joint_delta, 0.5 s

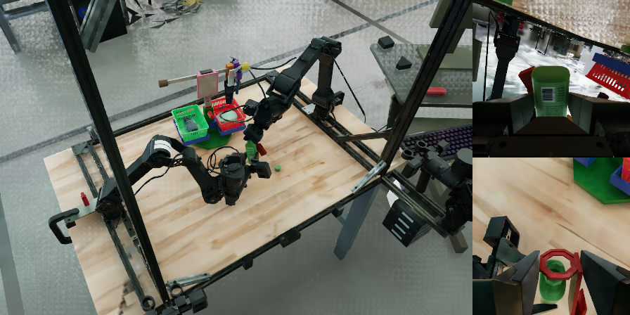R joints 19 103 84 -51 28 71, -53 -49 161, 34 45 -82, 57 -80 -20, 32. L joints -27 136 63 71 -63 -19, -85 -44 97, 58 -81 1, 77 55 -32, 38. Camera -791 462 1036, 57 -36 -74, -53 -85 0

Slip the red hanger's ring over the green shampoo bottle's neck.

R524514505489529540468 L499501503496500497462
